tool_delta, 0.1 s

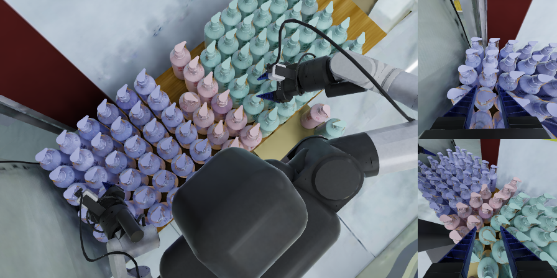R 162 913 327, -74 67 5, 7 0 100, 55. L -357 972 3, -60 60 52, 66 0 76, 49. Camera 1230, 0 99 17, 100 0 0

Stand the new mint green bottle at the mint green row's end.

R473495477496497503501 L480495472499502500501
